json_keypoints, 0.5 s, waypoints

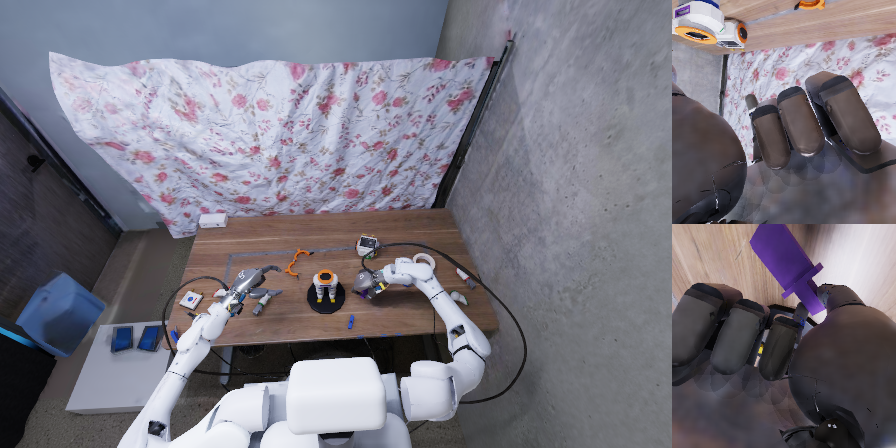R 472 -151 90, 0 -13 -99, -65 -76 10, 14, tips -42 -143 233, -42 -169 237, -20 -140 138, -1 -142 133, 16 -149 128. L 455 200 274, 21 -62 -75, 98 10 19, 71, tips -95 123 213, -96 208 218, -43 152 124, -25 150 119, -8 162 111. Camera -118 13 1284, 65 -4 -76, -6 -100 1
{"right": {"points": [471.3, -135.6, 208.5, 482.8, -138.5, 87.9, 460.8, -164.3, 91.2], "thumb": [-41.7, -143.4, 233.0], "index": [-42.5, -168.7, 237.4], "middle": [-19.6, -140.0, 138.0], "ring": [-0.9, -141.8, 133.2], "little": [16.1, -149.3, 128.0]}, "left": {"points": [430.1, 274.6, 364.5, 499.8, 204.6, 282.7, 411.2, 195.2, 265.5], "thumb": [-94.8, 122.7, 213.0], "index": [-95.8, 208.4, 218.1], "middle": [-42.8, 152.4, 124.0], "ring": [-25.0, 150.0, 118.6], "little": [-8.5, 161.7, 111.4]}}

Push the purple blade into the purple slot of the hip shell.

{"right": {"points": [359.1, 14.7, 265.2, 383.8, 15.9, 147.4, 381.2, -3.9, 148.3], "thumb": [-41.7, -143.4, 233.1], "index": [-42.6, -169.0, 237.6]}, "left": {"points": [430.2, 274.5, 364.7, 501.1, 204.8, 282.9, 409.8, 195.1, 265.3], "thumb": [-94.7, 122.9, 213.1], "index": [-95.6, 208.0, 218.1], "middle": [-42.8, 152.4, 124.1]}}
